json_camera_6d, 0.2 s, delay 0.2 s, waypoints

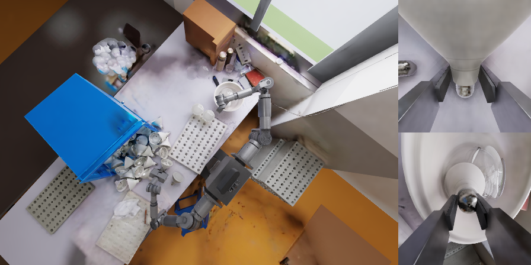R 240 -272 1415, 22 -26 94, 59 -73 -34, 22. L -343 357 1455, 18 -28 94, 90 43 -4, 32. Camera 1511, 0 -11 -99
{"right": {"position": [0.240, -0.272, 1.415], "rotation": [-0.776, -0.631, 0.008, 0.592, -0.731, -0.339], "gripper": 0.022}, "left": {"position": [-0.343, 0.357, 1.455], "rotation": [0.391, -0.861, -0.327, 0.903, 0.427, -0.044], "gripper": 0.032}}

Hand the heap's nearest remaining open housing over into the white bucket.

{"right": {"position": [0.240, -0.272, 1.418], "rotation": [-0.774, -0.633, 0.007, 0.595, -0.732, -0.333], "gripper": 0.000}, "left": {"position": [-0.343, 0.356, 1.455], "rotation": [0.396, -0.860, -0.321, 0.901, 0.431, -0.043], "gripper": 0.000}}
